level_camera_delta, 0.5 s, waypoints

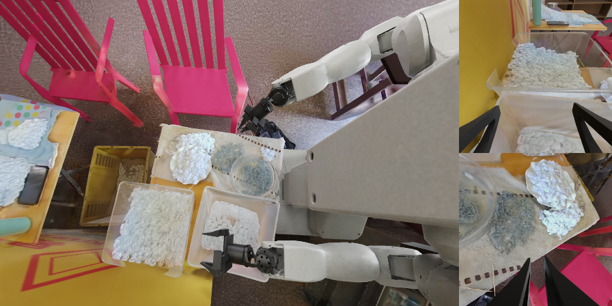R 48 741 293, -61 71 -35, -75 -37 55, 17. L -83 694 -159, -93 36 6, 6 -1 100, 89. Camera 875, 0 97 25, 100 0 0

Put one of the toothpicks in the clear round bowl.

R559519496543435478501 L500500500
